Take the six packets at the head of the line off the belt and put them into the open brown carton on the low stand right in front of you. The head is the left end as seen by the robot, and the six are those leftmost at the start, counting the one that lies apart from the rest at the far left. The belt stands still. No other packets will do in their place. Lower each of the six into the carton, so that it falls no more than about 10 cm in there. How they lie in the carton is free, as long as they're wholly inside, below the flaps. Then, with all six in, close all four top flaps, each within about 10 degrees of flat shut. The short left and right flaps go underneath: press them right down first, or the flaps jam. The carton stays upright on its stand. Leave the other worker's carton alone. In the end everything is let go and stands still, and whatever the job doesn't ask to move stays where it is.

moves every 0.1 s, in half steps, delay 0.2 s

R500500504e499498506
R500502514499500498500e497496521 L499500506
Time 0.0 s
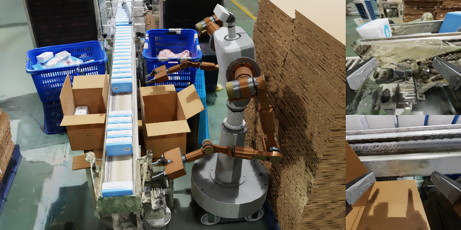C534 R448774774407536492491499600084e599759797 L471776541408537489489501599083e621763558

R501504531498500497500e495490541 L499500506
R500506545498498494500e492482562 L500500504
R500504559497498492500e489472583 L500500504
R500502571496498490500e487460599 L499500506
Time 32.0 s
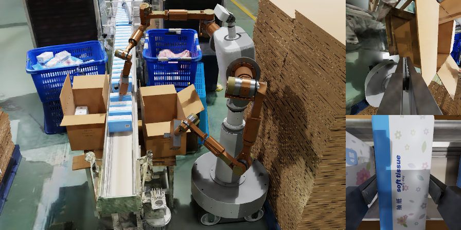C534 R412765697472596503489494599055e453663771 L492791626476574563503436576000e579772545

R500500500500500500460
R500480500
R501460497
R500418496
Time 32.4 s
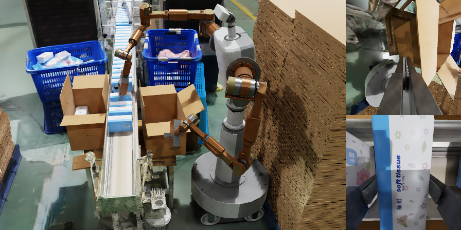C534 R413764698473596503489494599055e453661771 L492791626476574563503436576000e579772545

R498386494
R496404493
R500436496
R501470497
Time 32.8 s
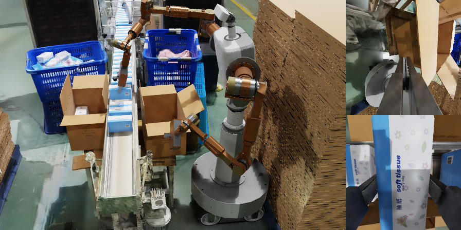C534 R412747696472596502489494599055e454655772 L492791626476574563503436576000e579772545

R500492500
hold
hold
R518500505
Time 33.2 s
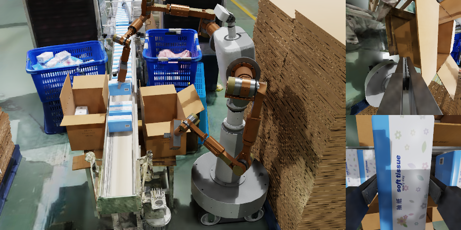C534 R413742696473596503489494599055e454650773 L492791626476574563503436576000e579772545

R534498509
R571494519500498496490
R601494528497498492490
R621492534497496492490
R627492535499496491490
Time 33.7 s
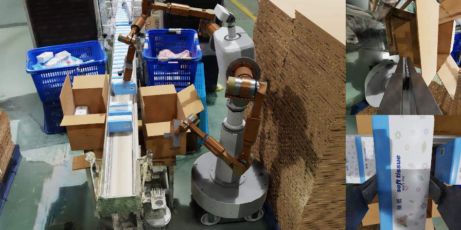C534 R427741699475597501488496599055e455648778 L492791626476574563503436576000e579772545

R630492536499496491490
R630492536497496492490
R623510540497496492490
R615528543498496494490
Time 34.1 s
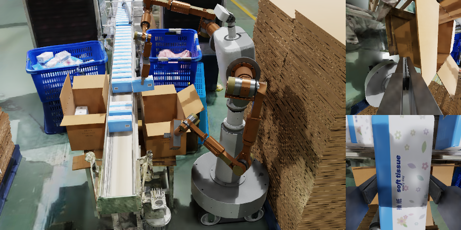C534 R454740707481598500485498599055e457644786 L492791626476574563503436576000e579772545

R579568542
R545600540498498501490
R513622539498500504490
R498630537499500506490e485564495
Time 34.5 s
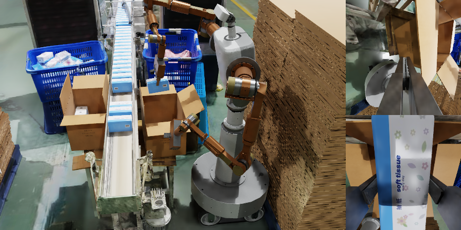C534 R471753715483598498484500599055e457648789 L492791626476574563503436576000e579772545

R489632535499500506490e486568490
R489630535499498506490
R489632535500500507490
R491634534500500507490
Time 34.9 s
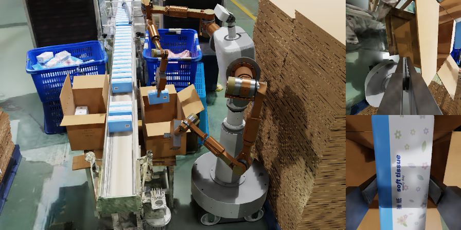C534 R469780723479598496483500599055e454663789 L492791626476574563503436576000e579772545

R495634529500500507490
R496636527
R500638514499500503490
R501638509
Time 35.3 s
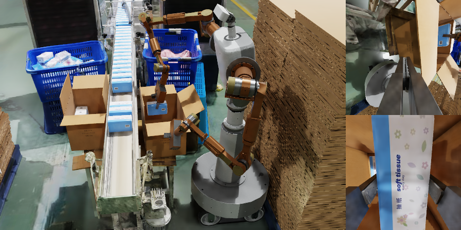C534 R467808729474596496484500599055e455684788 L492791626476574563503436576000e579772545

R505634504
R505630504
R506602501
R506576501
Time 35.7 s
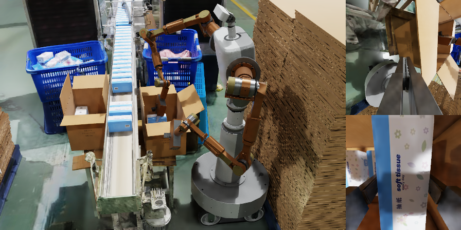C534 R466836730472596495484500599055e459703786 L492791626476574563503436576000e579772545

R503554501
R502542499
R502522499500498500514
R502506499500498500514
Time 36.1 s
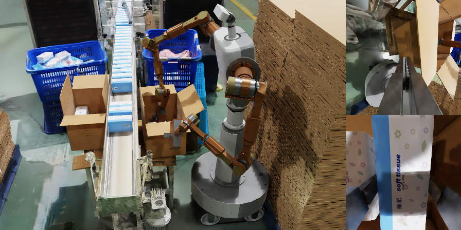C534 R467848730473596496484500599055e462713783 L492791626476574563503436576000e579772545

R500500500500500500510
hold
hold
hold
